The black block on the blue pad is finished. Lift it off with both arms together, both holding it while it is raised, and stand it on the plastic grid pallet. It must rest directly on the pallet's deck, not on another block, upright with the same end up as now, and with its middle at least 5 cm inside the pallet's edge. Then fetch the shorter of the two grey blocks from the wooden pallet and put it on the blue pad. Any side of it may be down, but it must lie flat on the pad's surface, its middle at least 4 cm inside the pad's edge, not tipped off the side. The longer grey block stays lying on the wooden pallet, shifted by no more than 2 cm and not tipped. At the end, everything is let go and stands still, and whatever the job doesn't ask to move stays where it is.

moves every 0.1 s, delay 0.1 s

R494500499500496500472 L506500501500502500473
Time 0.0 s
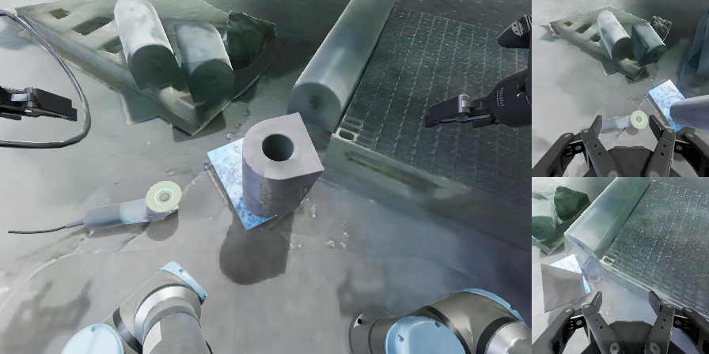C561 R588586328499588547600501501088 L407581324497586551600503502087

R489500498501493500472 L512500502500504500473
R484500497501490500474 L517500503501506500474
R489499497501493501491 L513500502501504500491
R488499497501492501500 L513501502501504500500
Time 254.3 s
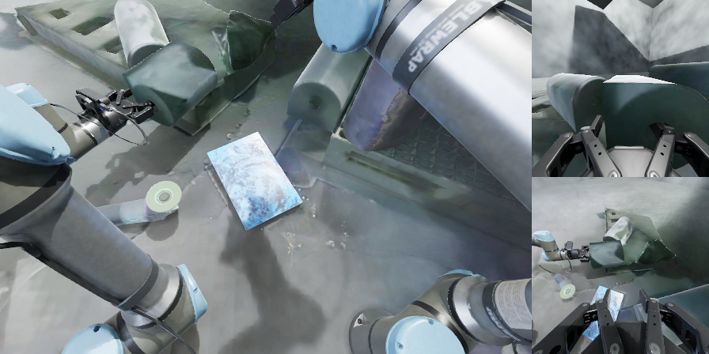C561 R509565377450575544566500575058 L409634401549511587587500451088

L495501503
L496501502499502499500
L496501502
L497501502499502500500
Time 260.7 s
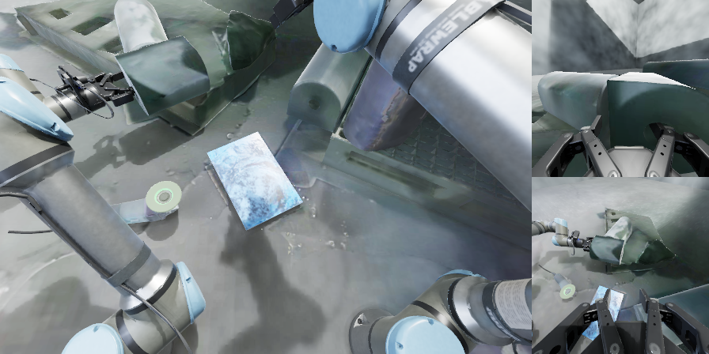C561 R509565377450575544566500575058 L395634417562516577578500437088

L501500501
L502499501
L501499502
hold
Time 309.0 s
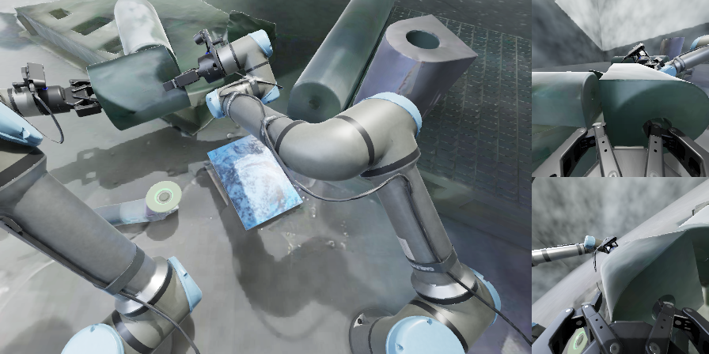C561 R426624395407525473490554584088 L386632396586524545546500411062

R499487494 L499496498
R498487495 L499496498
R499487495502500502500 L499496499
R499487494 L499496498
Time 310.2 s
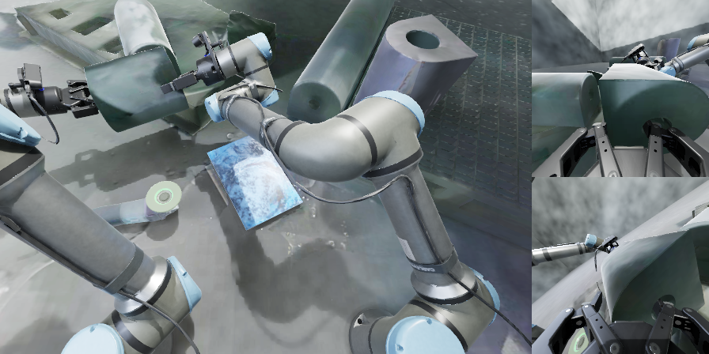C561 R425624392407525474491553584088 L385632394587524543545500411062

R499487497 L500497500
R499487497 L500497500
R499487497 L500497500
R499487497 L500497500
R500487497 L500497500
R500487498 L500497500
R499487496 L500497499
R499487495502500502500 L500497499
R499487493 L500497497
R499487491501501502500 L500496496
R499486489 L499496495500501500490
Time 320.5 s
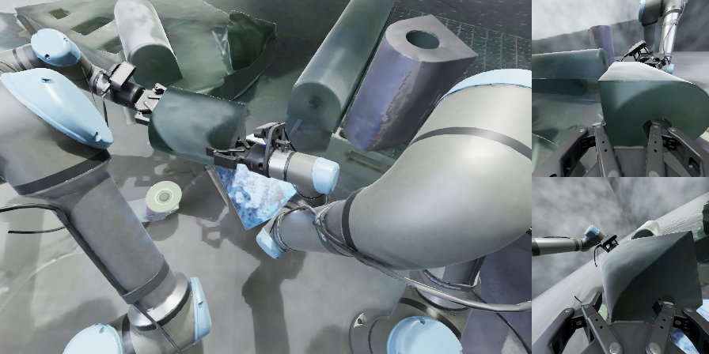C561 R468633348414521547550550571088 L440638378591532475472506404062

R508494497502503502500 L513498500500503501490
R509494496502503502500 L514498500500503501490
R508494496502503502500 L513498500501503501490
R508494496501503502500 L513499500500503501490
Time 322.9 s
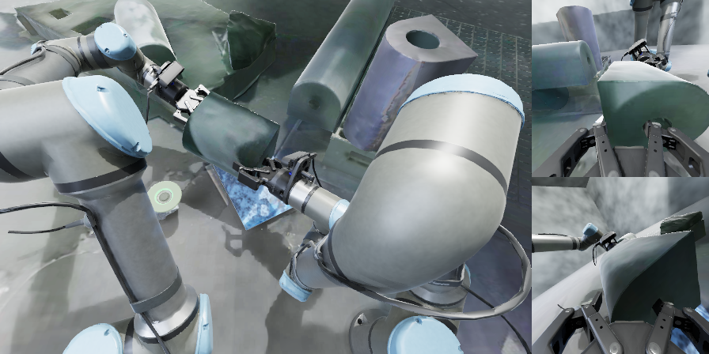C561 R487639342426518565564549559088 L466642377582538457451507413062

R506500497501503502500 L511502500
R505500497 L509502500500502500490
R505501497500502501500 L509502499
R505500498 L508502500500502500490
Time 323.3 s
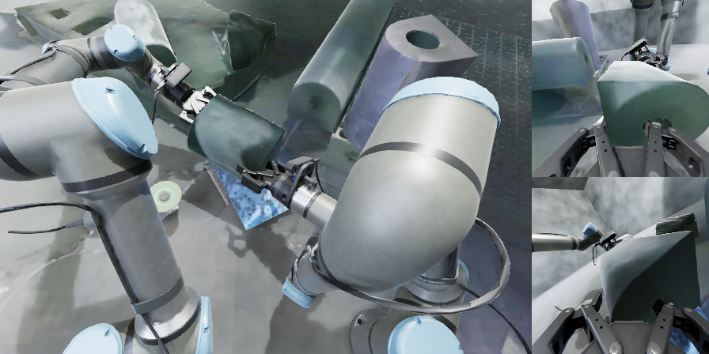C561 R489641341428517567566549558088 L469644377581538455449507415062

R504499498 L507501500
R503499498501501502500 L506501500
R503499498 L506500499
R504499498 L506501500500501500490
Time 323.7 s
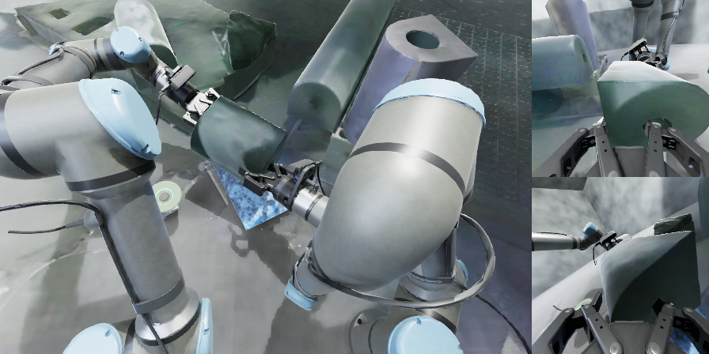C561 R490643341429517569567549556088 L471646377580538453447507415062

R503498498 L506500500
R502498499501501501500 L505500500
R502498499 L504499500
R502498499 L504499500500501500490
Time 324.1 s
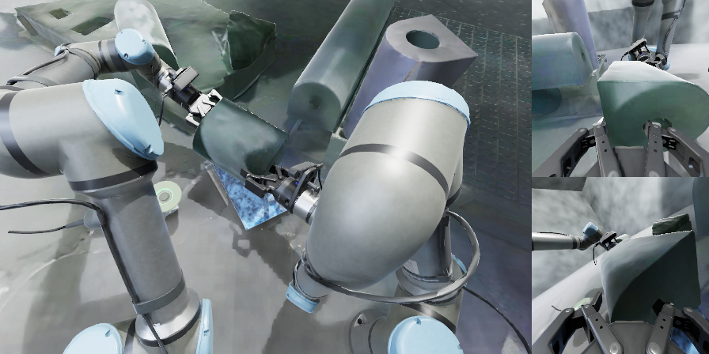C561 R491644340430517569567548556088 L472647377579538453446507416062

R502497498 L504499500
R501497499 L503499500
R501497499 L503499500
R501497499 L502499500
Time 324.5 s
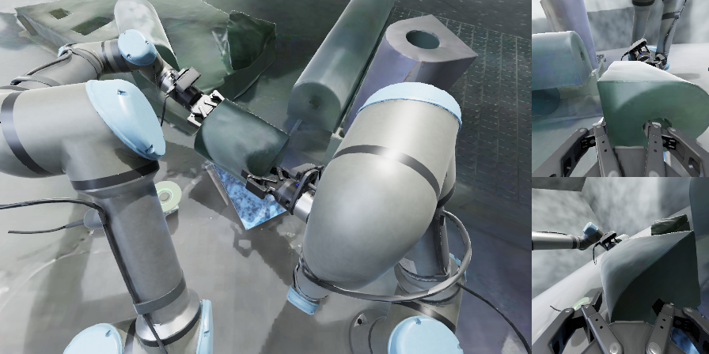C561 R492645340430517569567548556088 L473647377579538452446507416062

R501497499500501502500 L503499500
R501496499 L503498500
R501497499 L503499500500500501490
R501497499 L503499500
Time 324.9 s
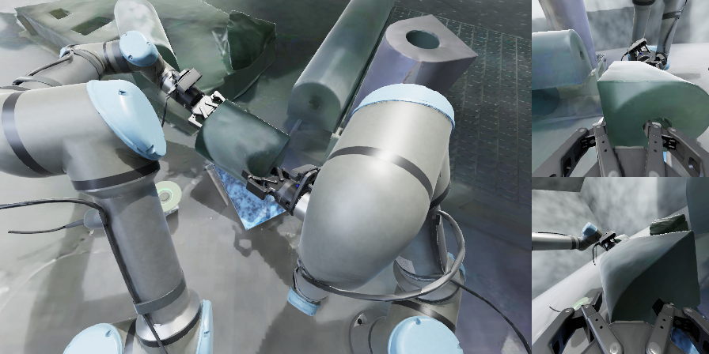C561 R492646340431518570568549555088 L474648377579538452445507417062

R501497499 L503499500
R501496499 L503498500
R501496499 L503498500500501500490
R501497499 L503498500
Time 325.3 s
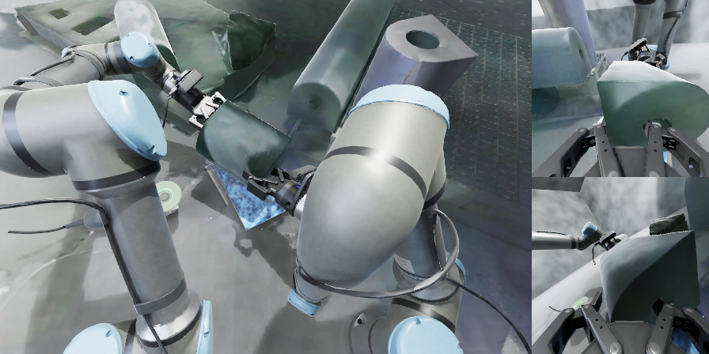C561 R493646340431518570568549554088 L474649377578539452445506417062

R501497499 L503498500
R501496499 L502498499
R501496499 L502498499
R500495500 L501497500
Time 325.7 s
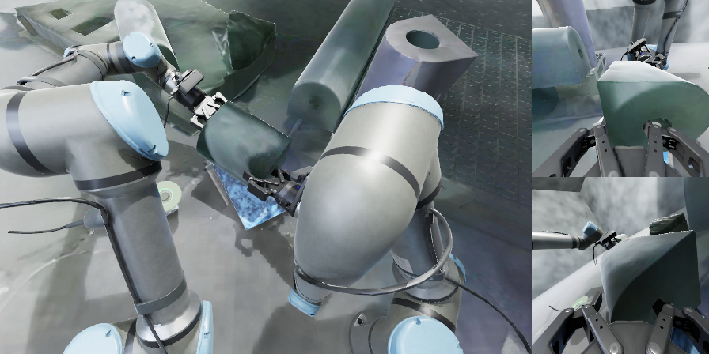C561 R493647339431518570568549555088 L475649377578539451444506417062

R500495500 L501497500
R500495500 L501496500
R500494500 L501496500
R500494500 L501496500
R500495500 L501496500
R500495500 L501497500
R500496500 L501498500
R500497500 L501499500
R500498500 L501500500
R500499500 L501501500
R500499500 L501501500
L501501500
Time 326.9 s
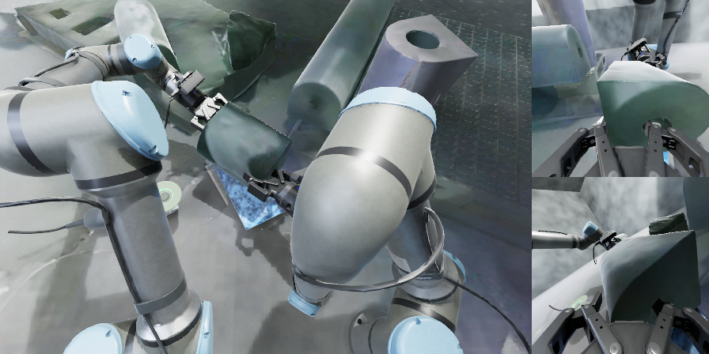C561 R493648339431518570568549555088 L475651377578539451444506417062

R500498500 L501500500
R500498500 L501500500
R500498500 L501500500
R500497500 L501500499
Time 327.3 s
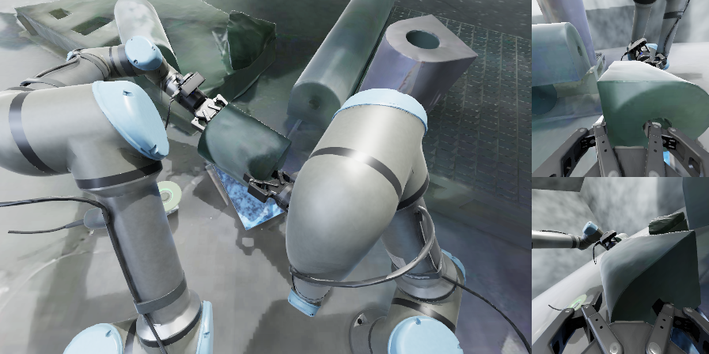C561 R493649339431518570568549555088 L475652377578539451444506417062

R500497500 L501500500
R500497500
R500496500 L501499500
R500496500
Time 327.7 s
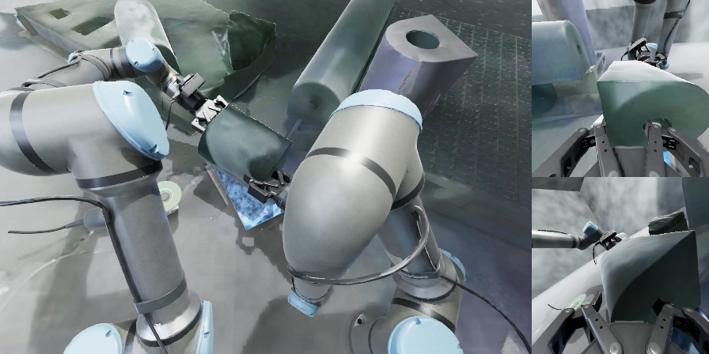C561 R493650339431518570568549555088 L475653377578539451444506417062

R500497500
R500496500 L501498500
R500496500
R500496500 L500499500
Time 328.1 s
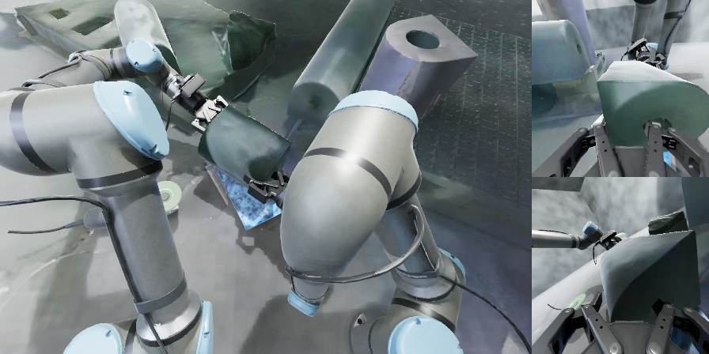C561 R493651339431518570568549555088 L475653377578539451444507417062

R500496500
R500496500
R499496500 L500498500
R499496500 L500498500
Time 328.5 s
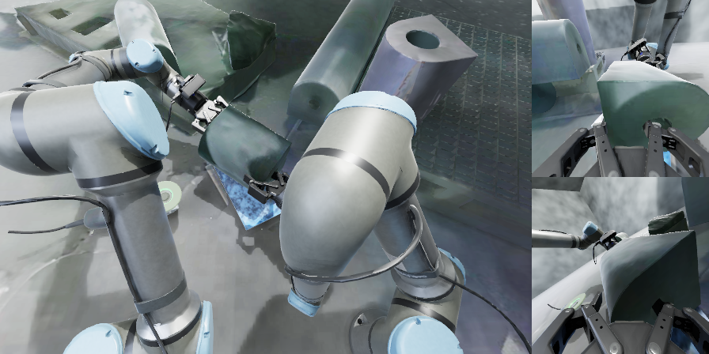C561 R493651339431518570568549555088 L475653377578539451444506417062

R500496500
R500497500 L500498500
R500497500 L500498500
R500497500
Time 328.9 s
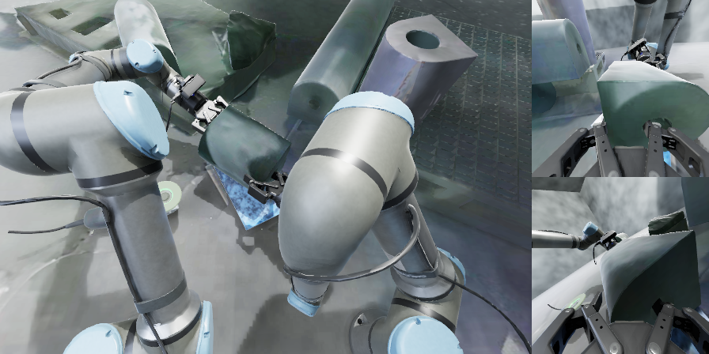C561 R493651339431517570567549555088 L475653377578539451444506417062

R500497500 L500498500
R500497500 L500498500
R500497500 L500498500
R500498500 L500498500
R500498500 L500498500
R500498500 L500498500
R500498500 L500498500
R500498500 L500498500
R500499500
R500500500 L500499500
hold
R499501500 L500500500
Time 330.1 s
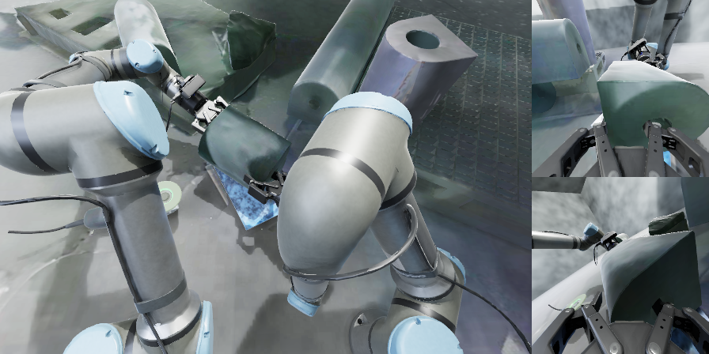C561 R493651339431516570567550555088 L475653377578539451444506417062

R500502500
R500502500 L500501500
R500503500
R500504500 L500501500
